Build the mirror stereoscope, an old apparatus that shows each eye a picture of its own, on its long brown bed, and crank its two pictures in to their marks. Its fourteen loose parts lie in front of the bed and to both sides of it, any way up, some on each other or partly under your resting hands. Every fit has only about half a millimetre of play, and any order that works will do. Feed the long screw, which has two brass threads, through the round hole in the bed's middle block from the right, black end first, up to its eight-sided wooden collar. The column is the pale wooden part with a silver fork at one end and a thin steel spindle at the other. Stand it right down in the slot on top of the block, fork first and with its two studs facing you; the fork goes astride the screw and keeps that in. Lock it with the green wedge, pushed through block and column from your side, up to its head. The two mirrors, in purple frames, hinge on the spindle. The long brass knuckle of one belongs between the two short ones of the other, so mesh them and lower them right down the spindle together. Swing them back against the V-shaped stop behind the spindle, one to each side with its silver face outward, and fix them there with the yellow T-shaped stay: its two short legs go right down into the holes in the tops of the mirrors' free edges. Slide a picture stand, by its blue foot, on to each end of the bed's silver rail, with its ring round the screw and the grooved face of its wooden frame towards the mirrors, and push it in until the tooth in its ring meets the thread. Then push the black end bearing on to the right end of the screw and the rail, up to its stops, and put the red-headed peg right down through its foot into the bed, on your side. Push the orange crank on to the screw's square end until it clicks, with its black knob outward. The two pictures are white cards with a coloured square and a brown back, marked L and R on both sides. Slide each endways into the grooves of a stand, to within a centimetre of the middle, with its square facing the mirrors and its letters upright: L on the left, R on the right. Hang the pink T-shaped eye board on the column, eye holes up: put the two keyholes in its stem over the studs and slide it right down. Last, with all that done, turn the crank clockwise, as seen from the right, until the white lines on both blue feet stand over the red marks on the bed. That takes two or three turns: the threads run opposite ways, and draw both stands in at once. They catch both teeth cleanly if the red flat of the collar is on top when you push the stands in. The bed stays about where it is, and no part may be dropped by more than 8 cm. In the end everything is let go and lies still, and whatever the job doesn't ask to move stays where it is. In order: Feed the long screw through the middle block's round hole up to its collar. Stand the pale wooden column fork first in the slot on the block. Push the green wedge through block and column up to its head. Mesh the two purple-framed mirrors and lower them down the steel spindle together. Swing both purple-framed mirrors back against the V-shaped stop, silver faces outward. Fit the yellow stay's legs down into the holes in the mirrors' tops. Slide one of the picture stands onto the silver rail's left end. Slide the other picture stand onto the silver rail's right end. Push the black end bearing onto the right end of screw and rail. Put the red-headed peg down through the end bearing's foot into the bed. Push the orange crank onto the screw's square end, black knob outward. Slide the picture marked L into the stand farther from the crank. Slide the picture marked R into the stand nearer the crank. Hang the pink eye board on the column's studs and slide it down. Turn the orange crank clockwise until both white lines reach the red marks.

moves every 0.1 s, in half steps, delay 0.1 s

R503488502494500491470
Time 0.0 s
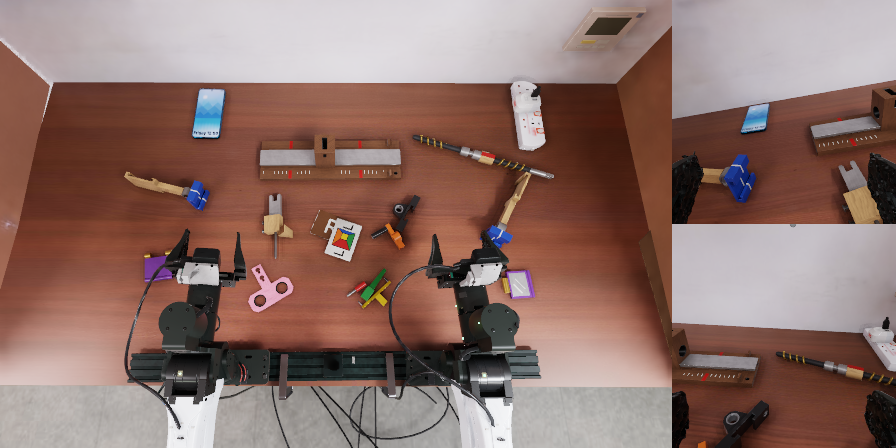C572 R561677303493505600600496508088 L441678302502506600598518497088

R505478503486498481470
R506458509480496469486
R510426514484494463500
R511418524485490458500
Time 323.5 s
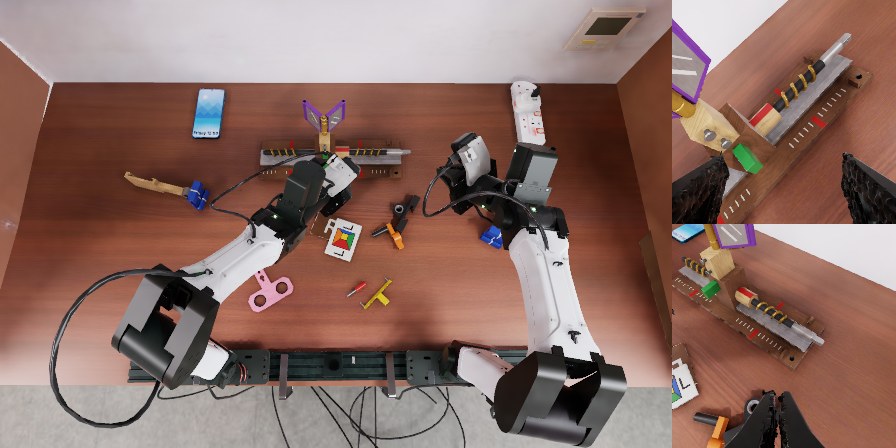C572 R554674333450559564579502561000 L502692341543555572568533435060

R530512433490510501500 L547472466506532513500
R526516436489508502500 L541472467506530513500
R521514440492508502500 L546474461504534515500
R517518442492508502500 L549476451503540517500
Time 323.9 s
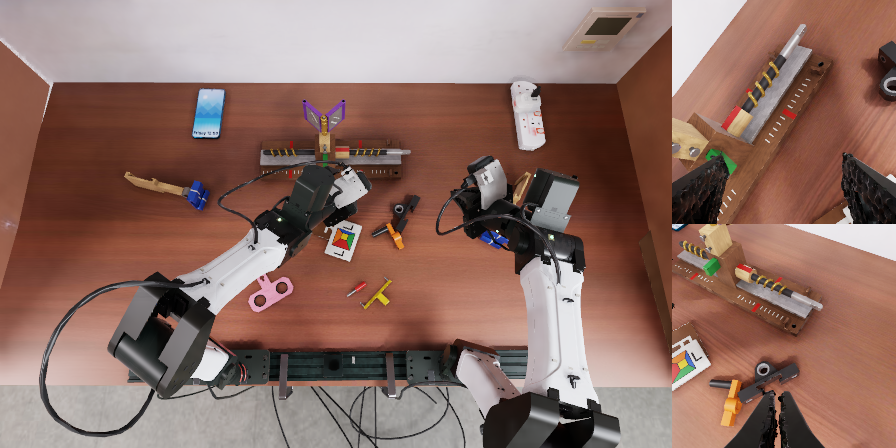C572 R559675322454562564583505555000 L507692334547561564554537424060

R509514461493504503500 L553482446502544518500
R504508486 L556486446501546520500
R500510500 L556492448501544520500
R497512501 L557496451500544522500
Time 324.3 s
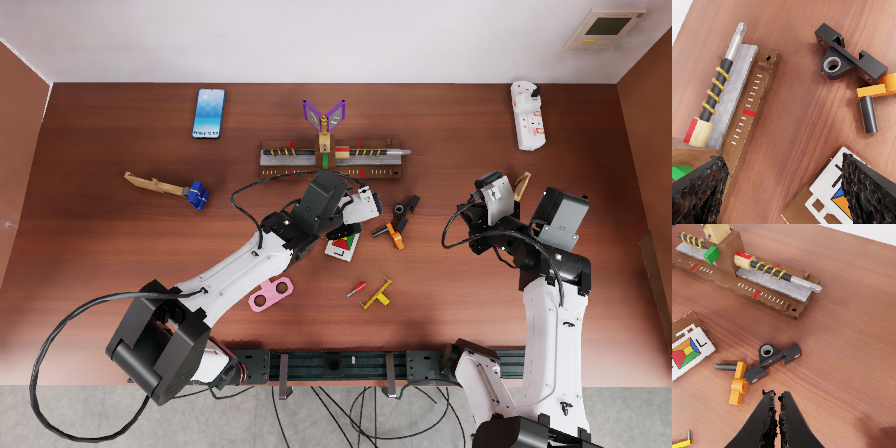C572 R562675315456563564585506552000 L512694324550571550531539413060

R497512501 L556504453497544522500
R497512501 L554516455496544524500
R499510502 L549528451493544524500
R499510502 L544534448491542525500
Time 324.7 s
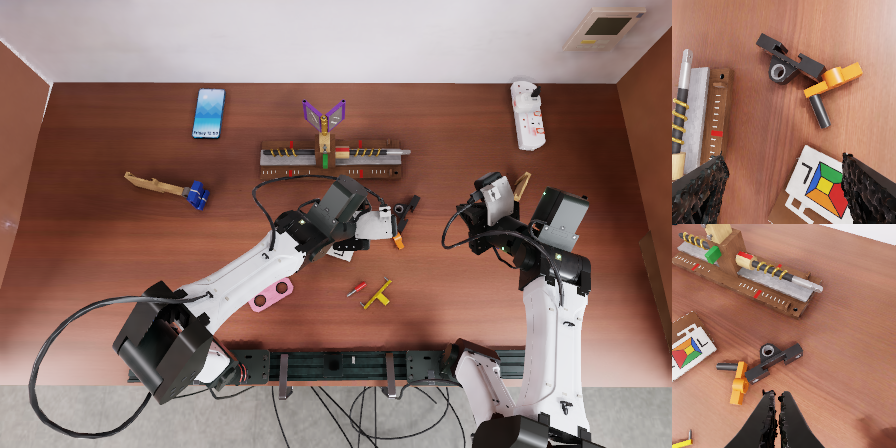C572 R561676315456563564585507552000 L518695314550579535506537407060

R500506500 L541530446490544522500
L541526446490544522500
L539524442490544522500
L537522441489544519500
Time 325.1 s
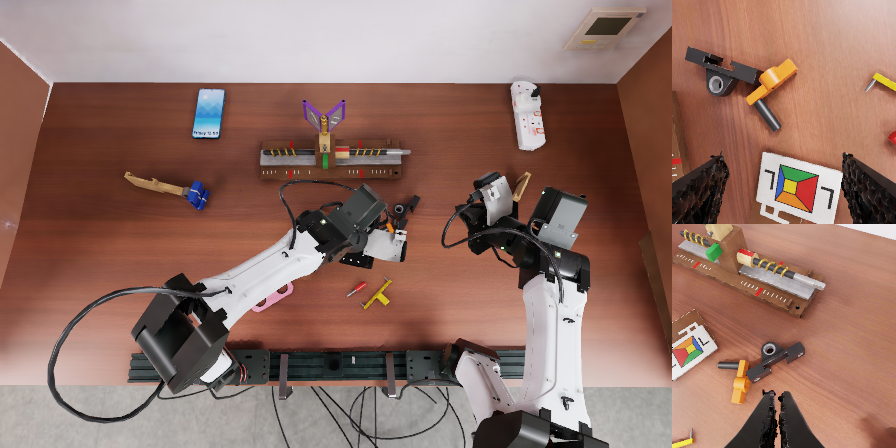C572 R561677315455563563585508553000 L522700304542589518480529406060

L533522440489544519500
L528520440488544518500
L527520438487546520500
L525516437486546517500
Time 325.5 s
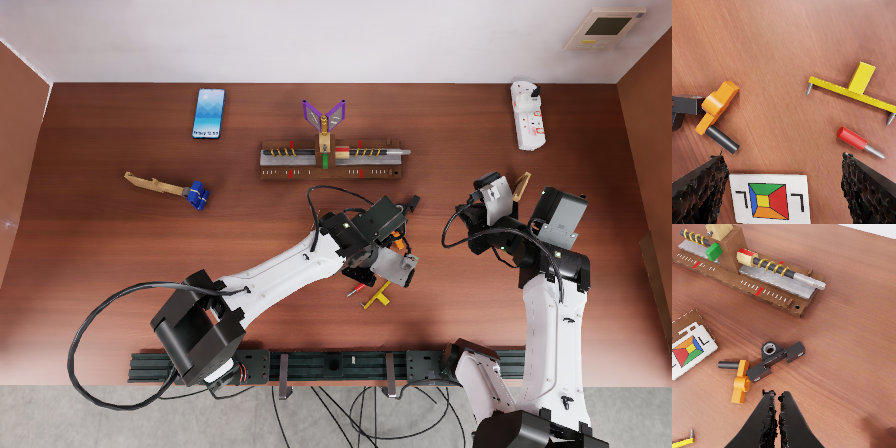C572 R561677315455564563585508553000 L523703293532595503456517412060

L524512461491532511500
L520512463490528508500
L517512463490526508500
L515514460489528509500
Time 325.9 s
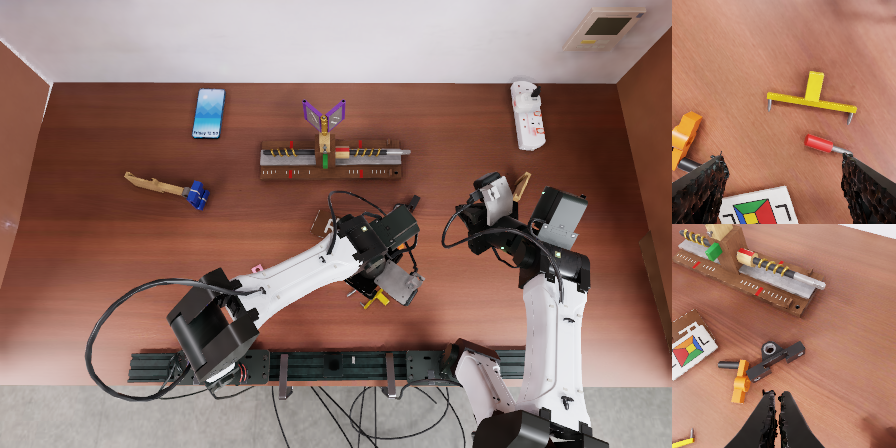C572 R561677315455564563585508553000 L524704285524597492441508420060

L517512471491520506500
L519518482493514503500
L518522488496508502500
L516526487495508504500
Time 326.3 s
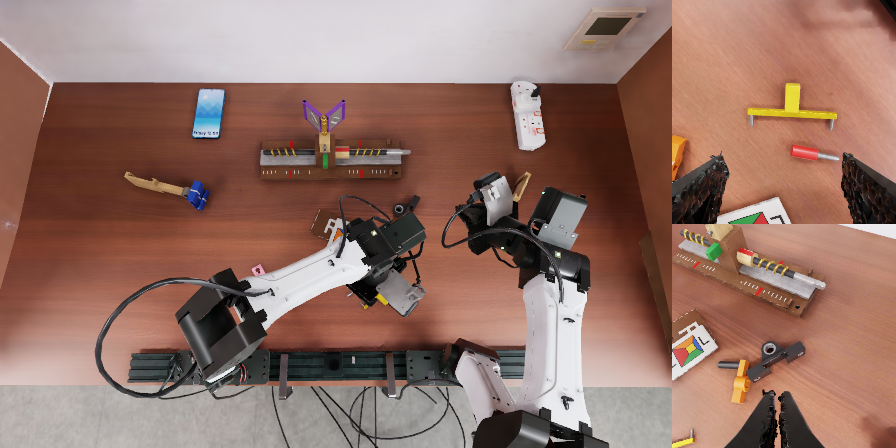C572 R561677315455564563585508553000 L525705281520597487433504426060

L514528486495506504500
L513532487495506504500
L513532487495506504500
L512532486495506504500
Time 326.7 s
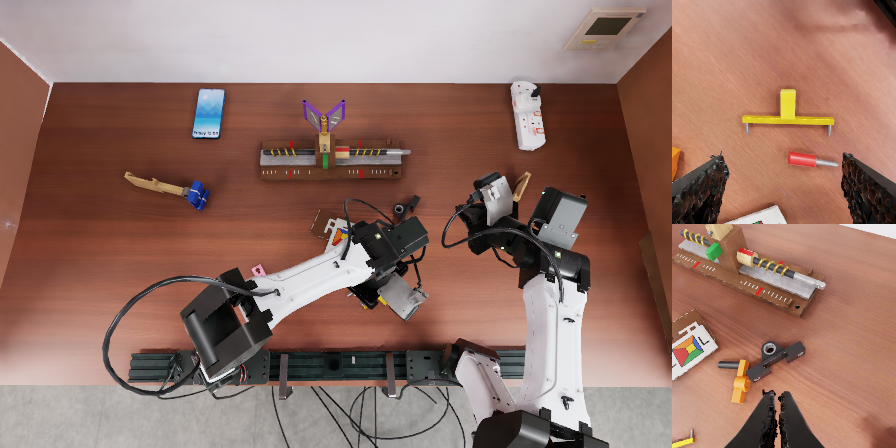C572 R561677315455564563585508553000 L525706280519597486431503428060

L511528488495504504500
L508526491493502503500
L506524492493502503500
L506524492495502504500
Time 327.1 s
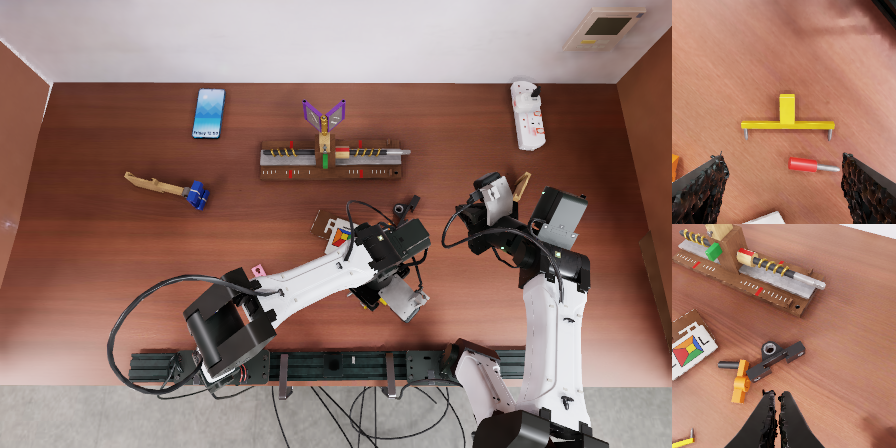C572 R561677315455564563585508553000 L526707279518597486430503429060

L507524493495502504500
L506524494495500504500
L506518494
L505506496
L505500496
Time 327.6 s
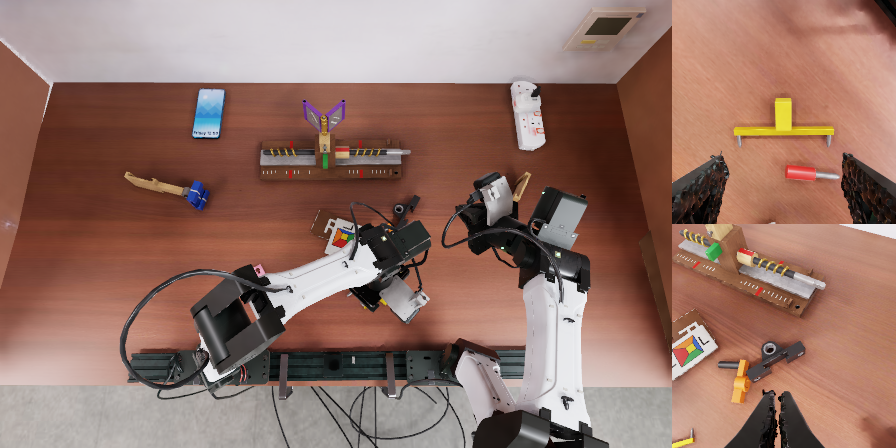C572 R561677315455564563585508553000 L526710279516597484430500429060

L503500499
L503500499
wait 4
L503522502503496502500
L503544502508494506500
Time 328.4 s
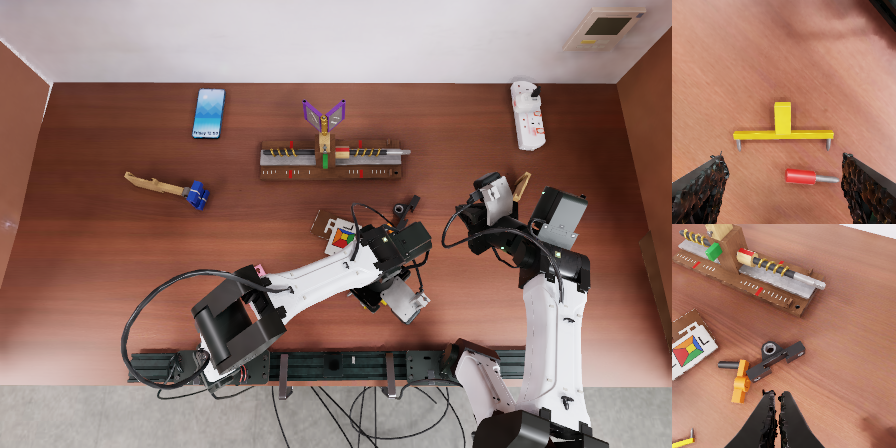C572 R561677315455564563585508553000 L527710278517597484429501429060

L499562497508494510500
L488566492506494513500
L486554496504494512500
L487542498503494509500
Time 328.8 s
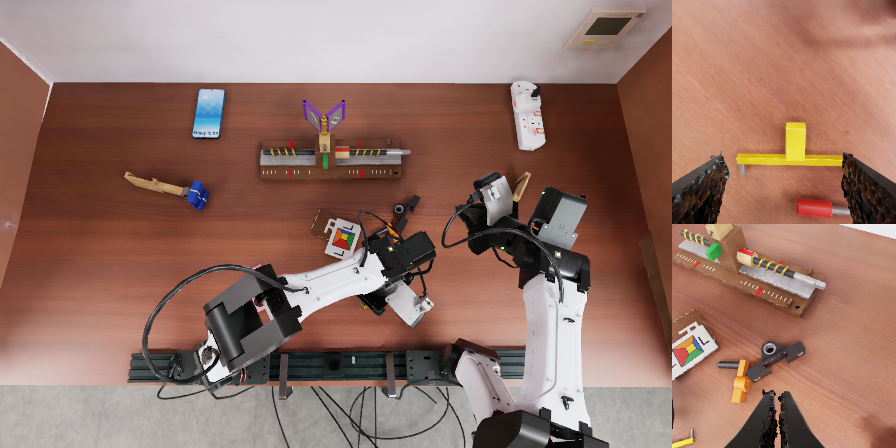C572 R561677315455564563585508553000 L530718278517598487430503428060

L488536499504496508500
L487534498503498507500
L484530499502498508500
L484528499502498508500
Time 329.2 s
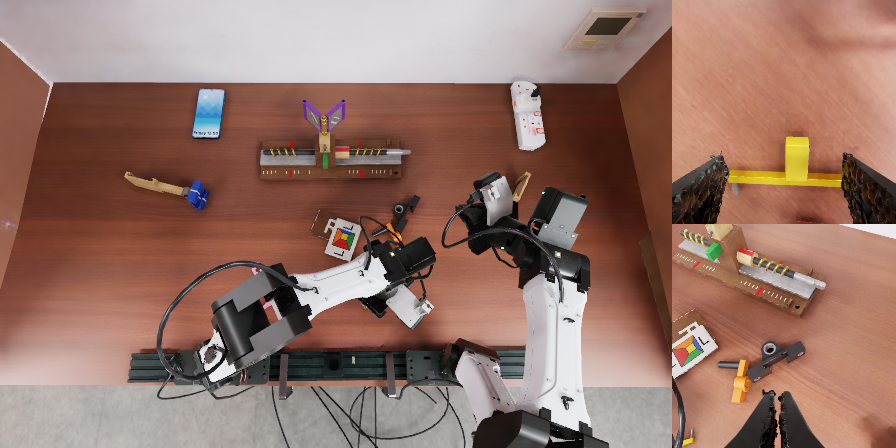C572 R561677315455564563585508553000 L531723277517598488431503427060

L487526498503498507500
L485524497503498507500
L484518494499502504500
L487512494498504503500
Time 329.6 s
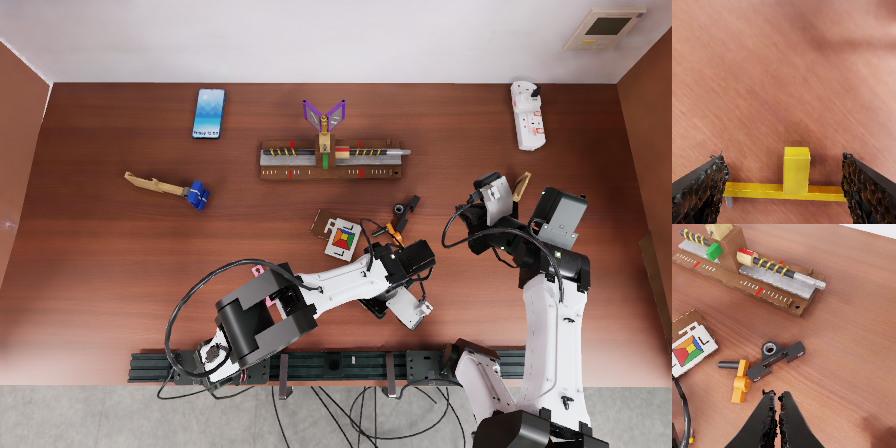C572 R561677315455564563585508553000 L531725277517598488432503427060

L487510494
L489510495
L489510495
L489510495
L489508495
L489508495
L491506496
L492504497
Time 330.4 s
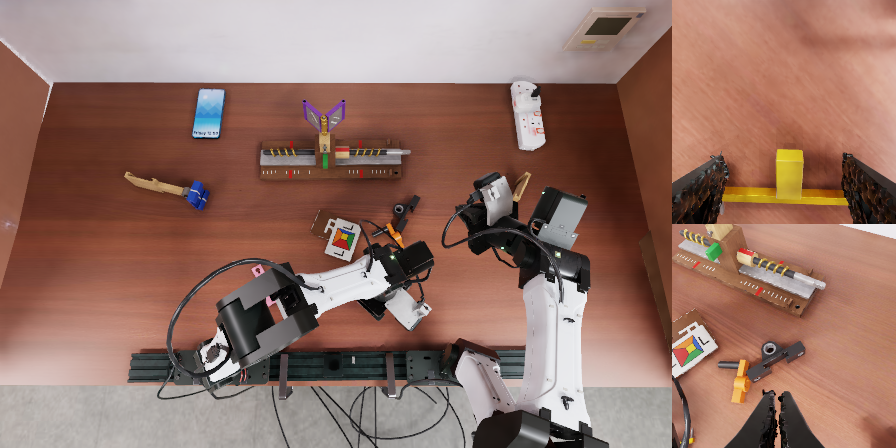C572 R561677315455564563585508553000 L530726276516598487431501427060

L496502499
hold
hold
hold
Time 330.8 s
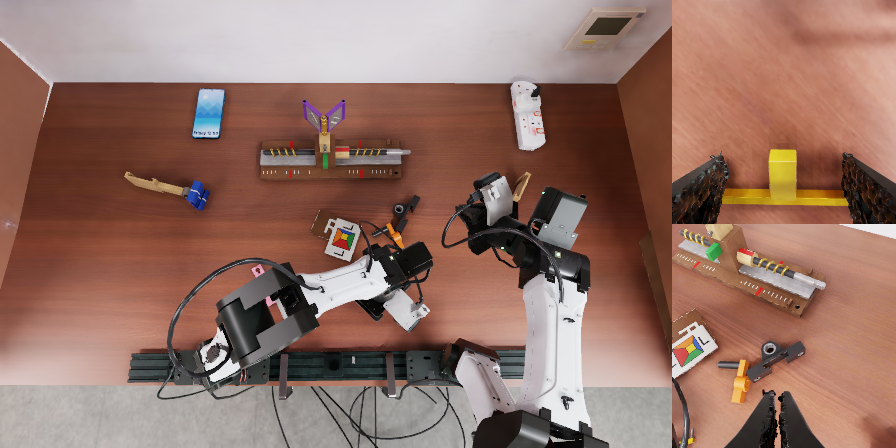C572 R561677315455564563585508553000 L529726276515598487430501428060

L499500502500500500460
L499500502500500500460
L499500502500500500460
L499500502500500500478
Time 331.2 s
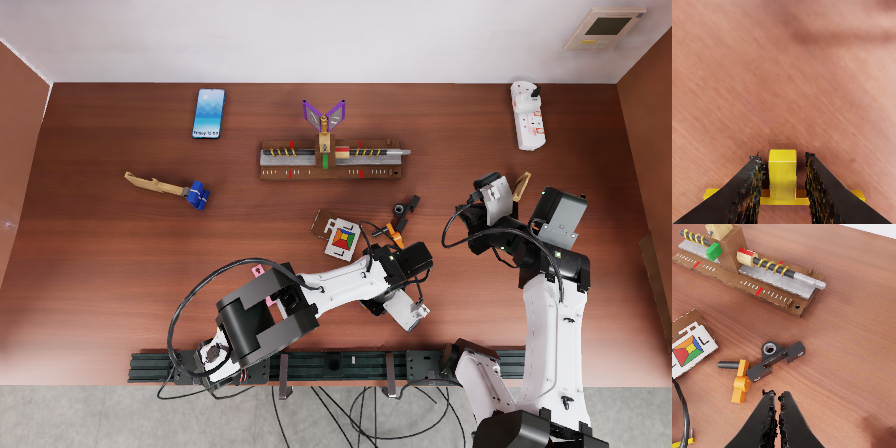C572 R561677315455564563585508553000 L529726276515598487430501429017

L499500502500500500488
L499500502500500500488
L500500500500500500488
L511452502502498494490
L519406503502498489490
L518406505502498489490
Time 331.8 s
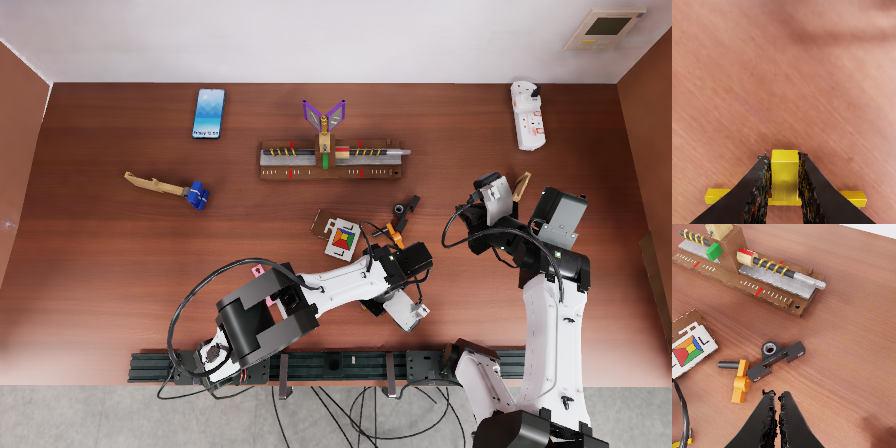C572 R561677315455564563585508553000 L528726275513598485430498429013

L527412513507498486490
L517434511506498492490
L506452506
L511458509504498493490
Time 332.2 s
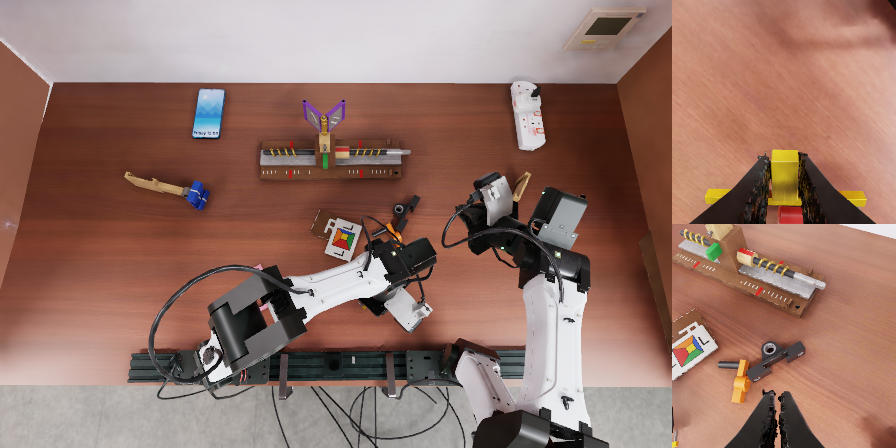C572 R561677315455564563585508553000 L528719275512598484430497429013

L515460510506498492490
L517460511507498490490
L518460512507498490490
L518460512507498490490
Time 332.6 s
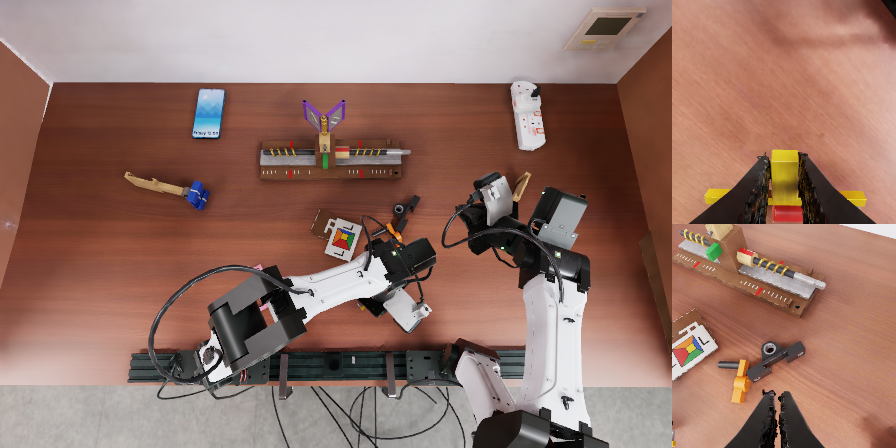C572 R561677315455564563585508553000 L527719275511598484430496429013

L518460512507498490490
L515464510506498492490
L507476507503498495490
L502490504
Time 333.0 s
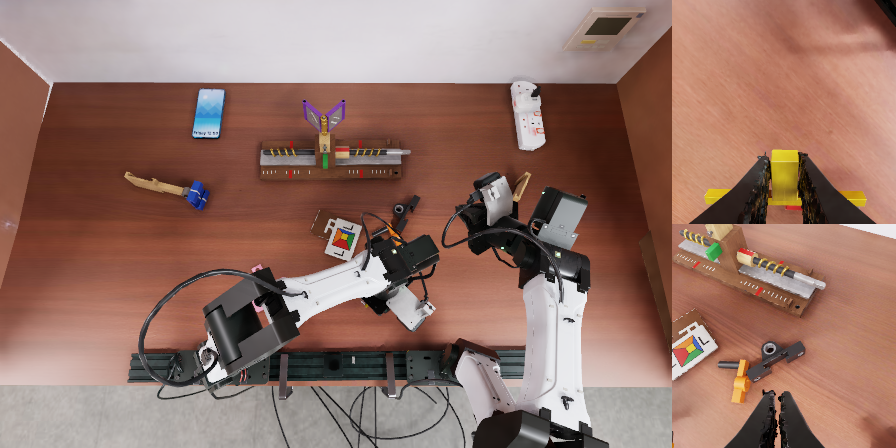C572 R561677315455564563585508553000 L530714276515598486430501429013

hold
hold
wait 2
R489486527504494501540 L494506520506490499490
R482474553508486503540 L491510539508482498490
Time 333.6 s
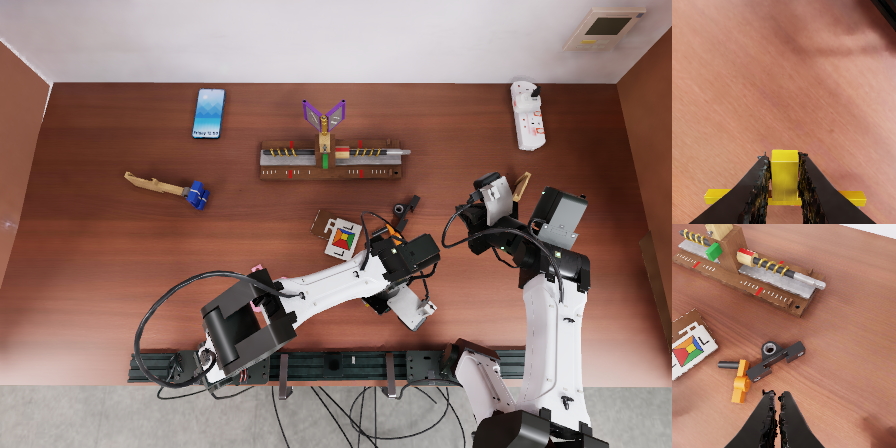C572 R561677316455564563585508552009 L530714276516598486430501428013

R479464563511484505534 L486512543510480499490
R469456568516478508512 L484510552511474498490
R462454571518476509506 L489506553513472494490
R460456574518474509500 L493502553513472492490
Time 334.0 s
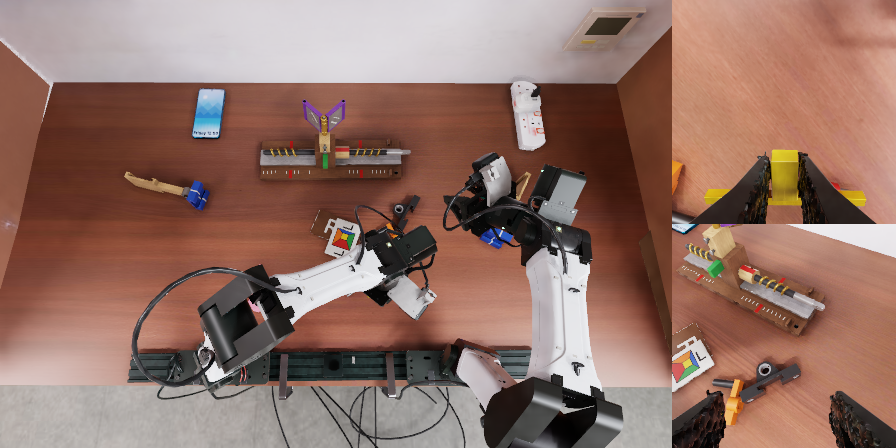C572 R560674325449560561581508558052 L531713283520598494437508422013

R457458575518474512500 L497496555514468490490
R454460575519472515500 L499492559514466486490
R458466559516476513500 L497494548512472489490
R454472558516474513500 L494492542508474491490
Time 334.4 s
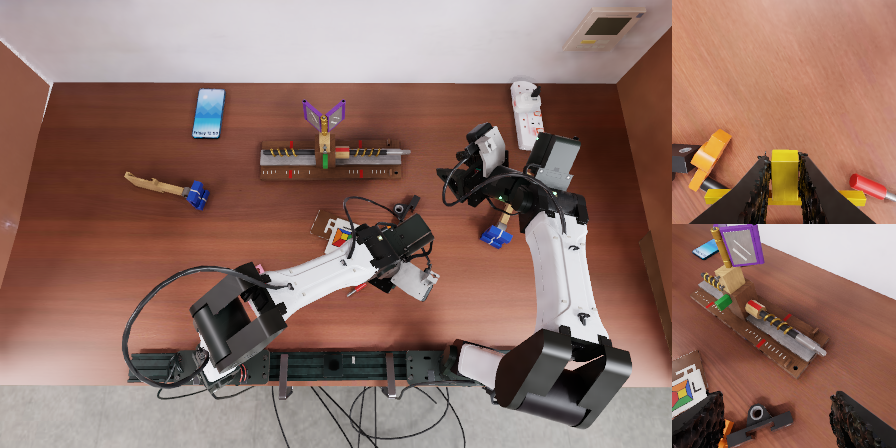C572 R555669338439553559573508568052 L534711292530595506451521416013

R448472564516472513500 L497490541509474489490
R445474571517470514500 L500486546511474488490
R439482570517470514500 L494484552512472486490
R436486568517468514500 L488486554511470488490
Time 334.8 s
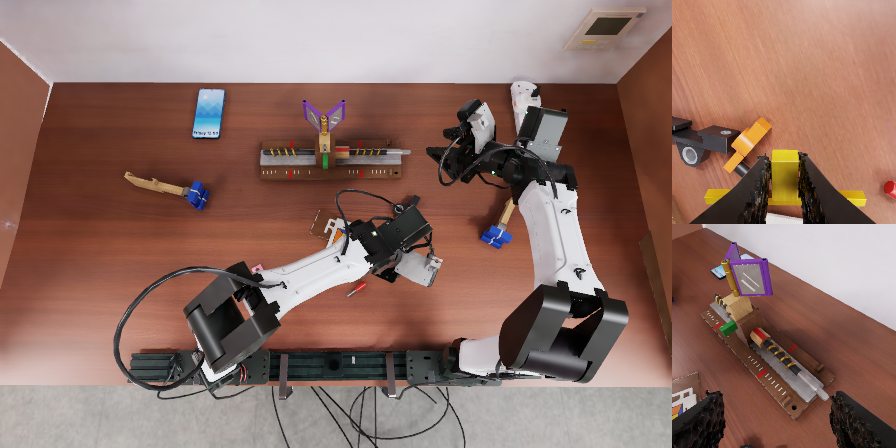C572 R549667349429545555564507577052 L536707299536592516463530412013

R434488566516468513500 L483490554511468488490
R432494563517468514500 L479490553511468488490
R428500560517466514500 L479490553509468487490
R427504555514466514500 L477490552508468488490
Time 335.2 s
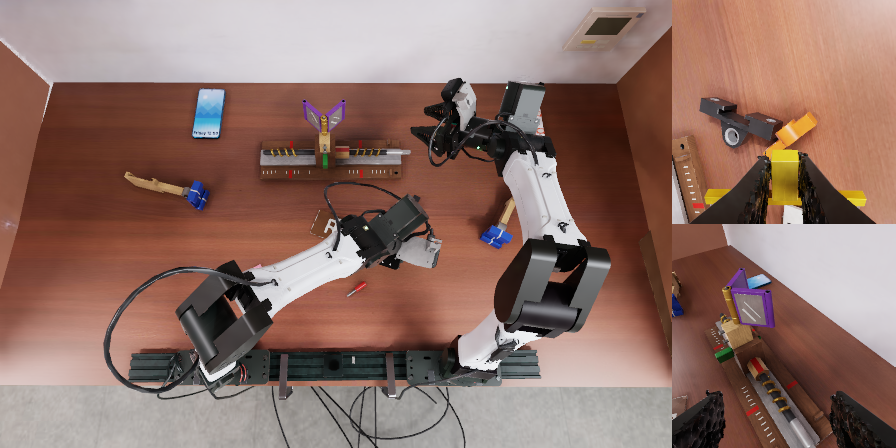C572 R541668361419536547552505585052 L537703308542586528479539410013

R423512550516466516500 L474488553509468487490
R421518546516466516500 L474486553509468487490
R424522538514468514500 L474486550509468487490
R426526532513468513500 L469480557509464482490
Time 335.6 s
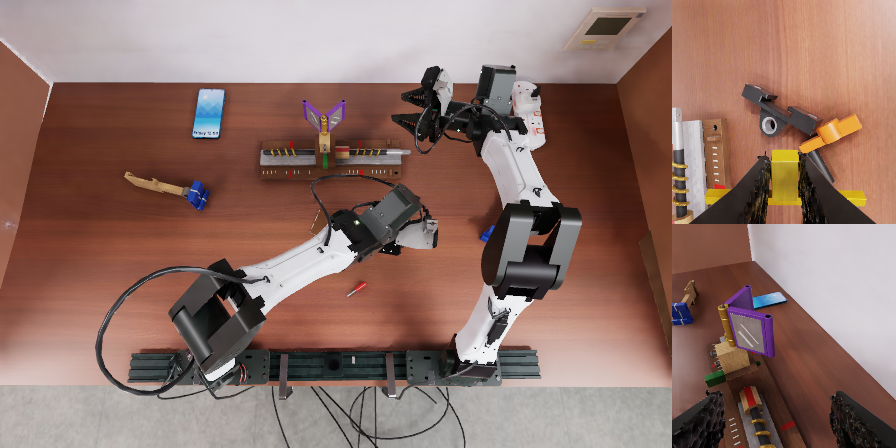C572 R531671371411527536538501593052 L536698316545580539496546411013

R426528528513468513500 L465474563512460479490
R445516514509476511500 L459468569511458476490
R464506503506484506500 L456466569512458475490
R481494497502492504500 L454466565511458473490
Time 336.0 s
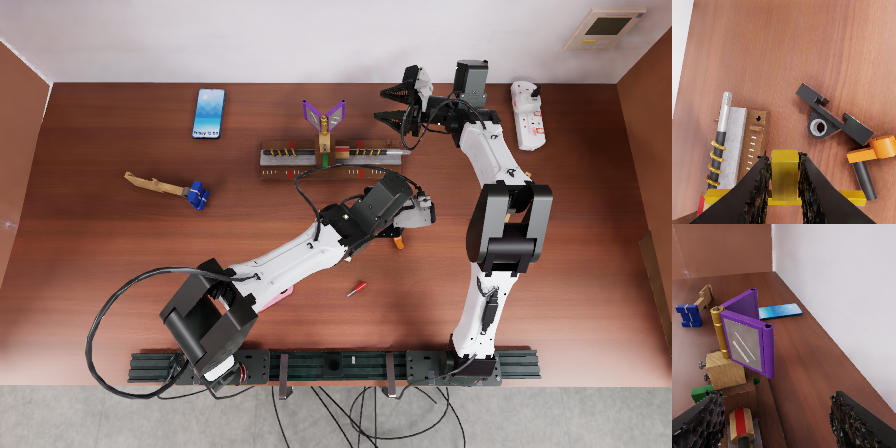C572 R523677376406520526526498597052 L534691327548570553518551416013

R484490499505494503500 L451466563511458473490
R487496498 L446464560510458471490
R487498498 L444462559510458471490
R487500498 L440462554510458471490
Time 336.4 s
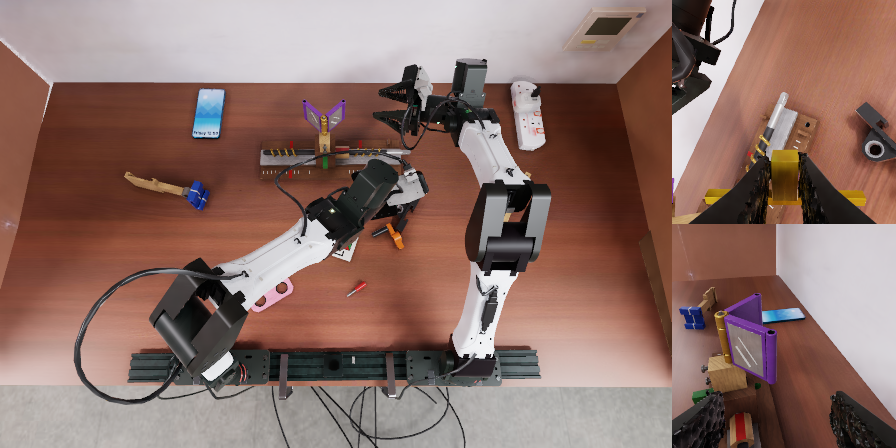C572 R522676376405519524524497597052 L530682337547556568543553427013

R488500499 L438462553511460469490
R494502501 L435466550511460469490
L434468552509460468490
L436476556511460466490
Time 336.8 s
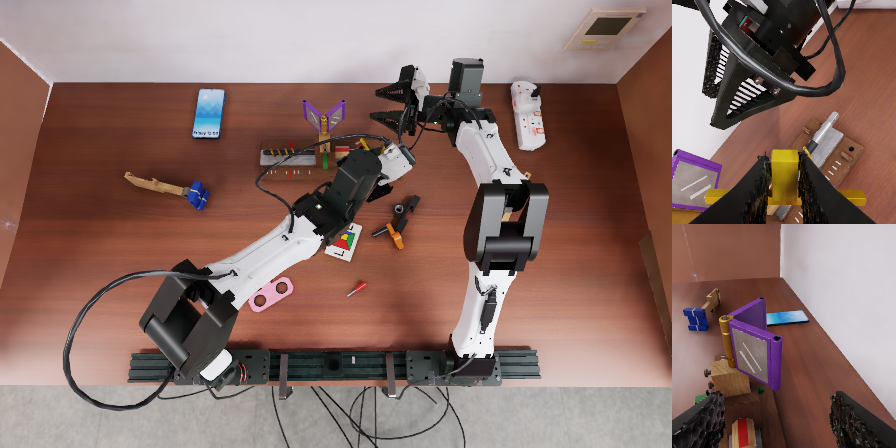C572 R520675375404518523522496597052 L523672346543541581565548441013

L437480559511462466490
L438492564509462468490
L439506570508462470490
L441522574507462471490
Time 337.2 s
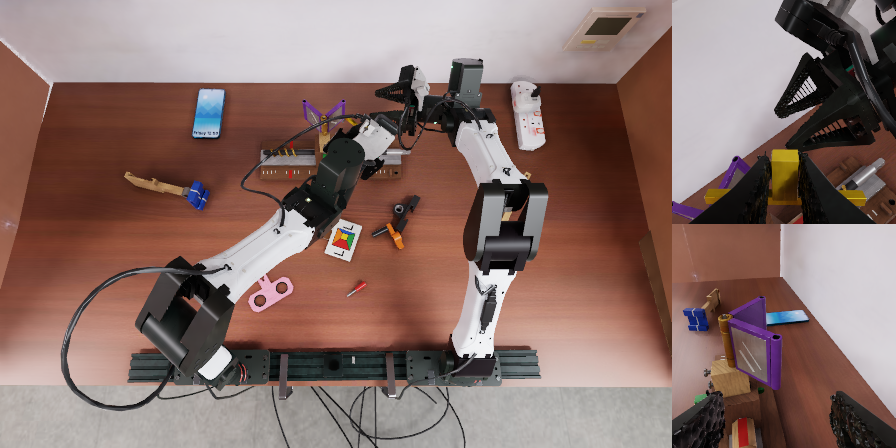C572 R520676375404518523522497597052 L516661356535523591583538459013

L443534578506462470490
L440526575508464470490
L438514571512464467490
L434512566513466466490
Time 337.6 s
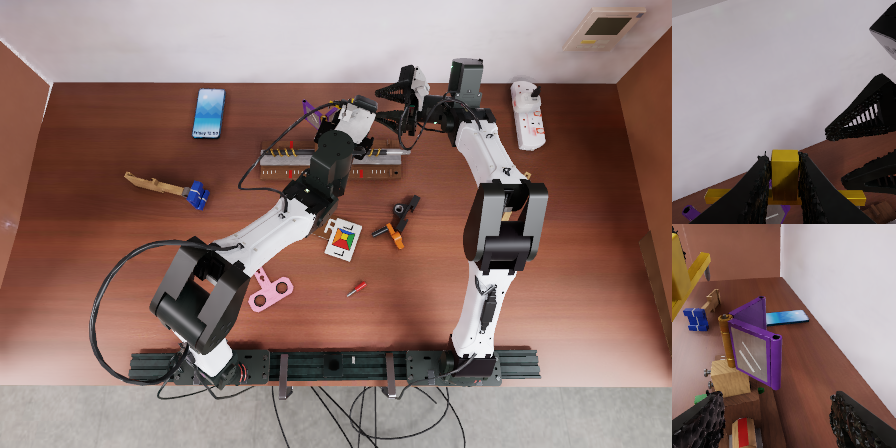C572 R520676375404518523522497597052 L508661367521510597594524477013

L437518559511468469490
L448526545507474476490
L456530538506478480490
L460532531505482482490
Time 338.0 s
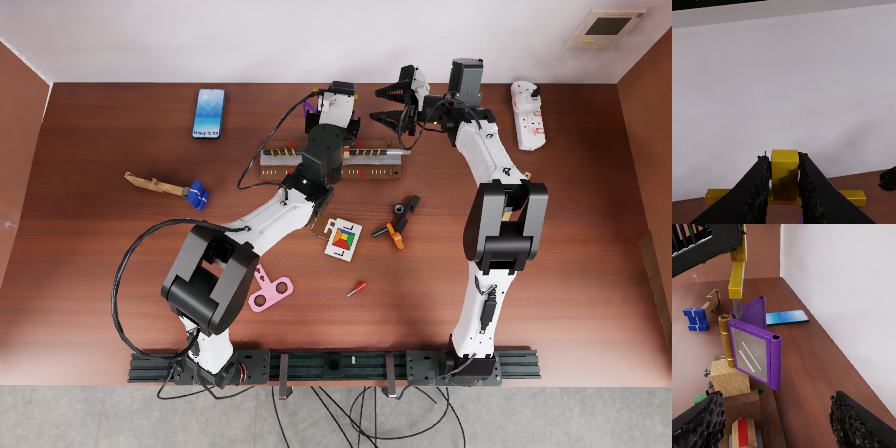C572 R520676375404518523522497597052 L500658374509499600599509491013

L463534530504484486490
L469536525501486491490
L477540520499490494490
L484544516498492496490
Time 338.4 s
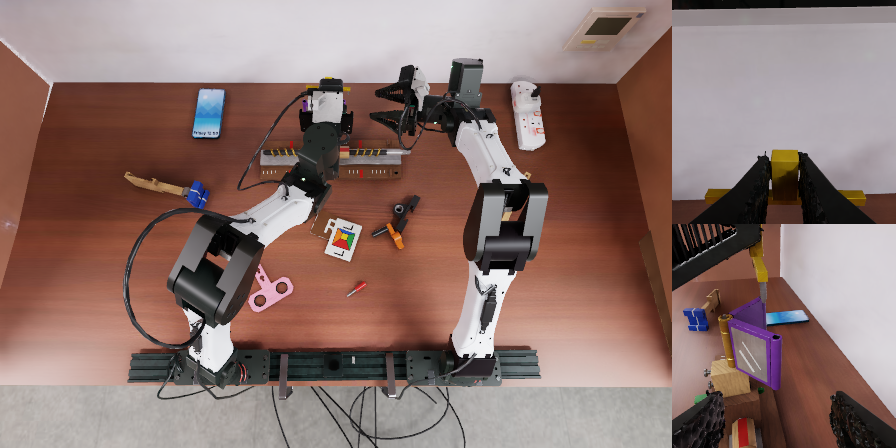C572 R520676375404518523522497597052 L496659377503494600600502497013

L486548514497494498490
L486552514496494499490
L484554513497494501490
L485552512496494502490
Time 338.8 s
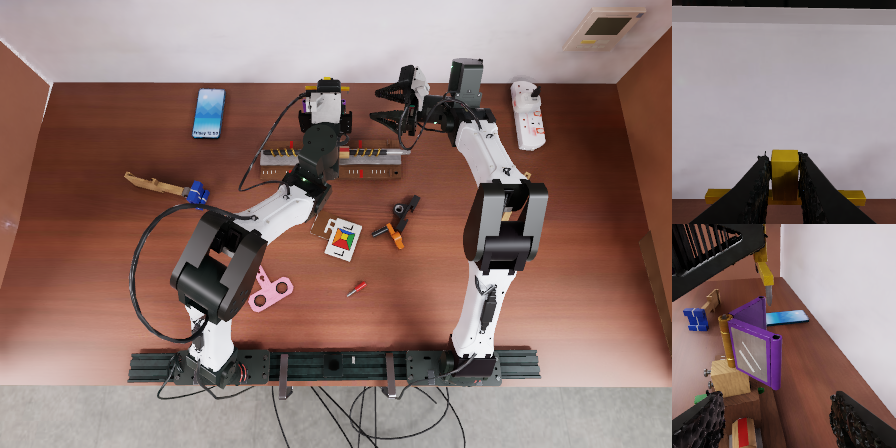C572 R520676375404518523522497597052 L496660378502492600600499498013

L488554511493494503490
L487552508492494504490
L487548508492494504490
L487546508492494504490
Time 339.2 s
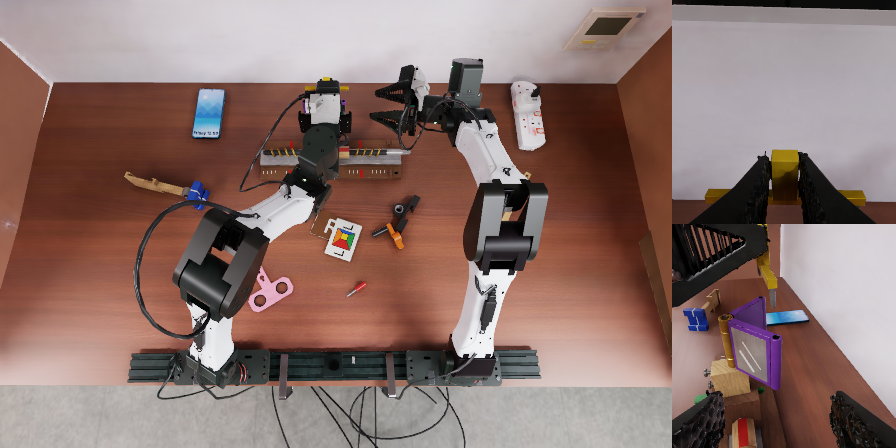C572 R520676375404518523522497597052 L495660378501491600600498499013

L489546509493496503490
L490540508495496504490
L493528503
L497516498
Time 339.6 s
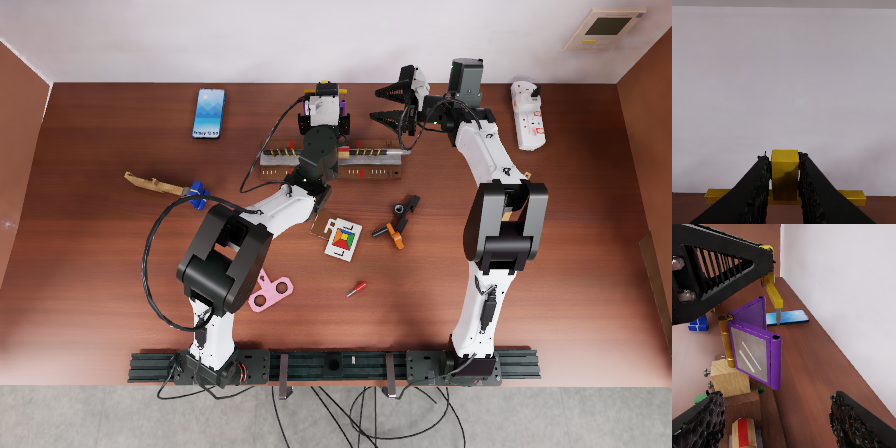C572 R520676375404518523522497597052 L494665379499493600600499501013

L499508497
L499506497
hold
hold
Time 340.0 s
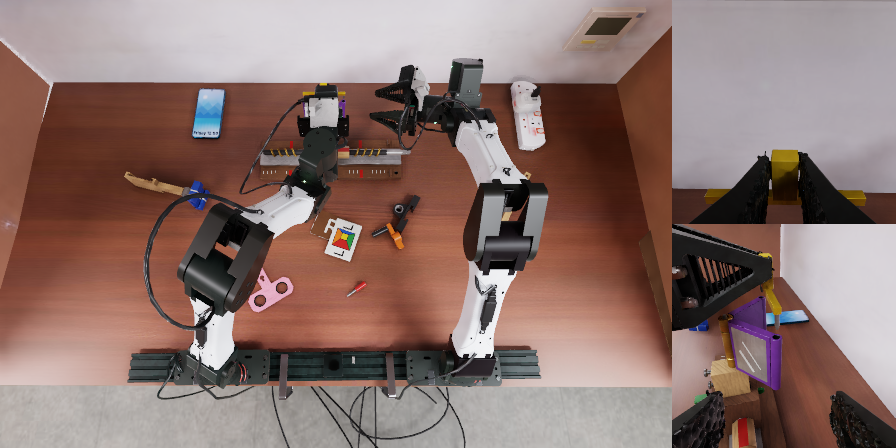C572 R520676375404518523522497597052 L494666379499494600600499501013

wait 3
L502502501
L502504501497500501490
L502506501
L502506501
L502508501
L502508501
L502508501
L502510501
L502510501
L502510501
L500506500
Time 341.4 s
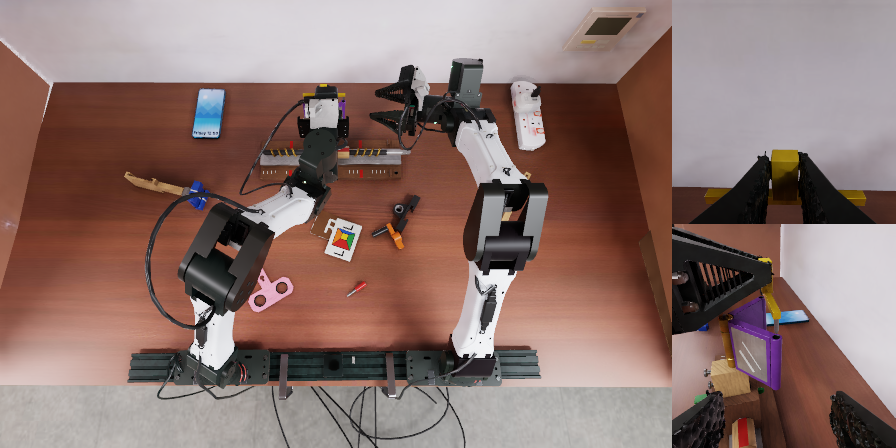C572 R520676375404518523522497597052 L494667379499494600600500501013

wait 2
L500502500
L502502501
hold
L504502501
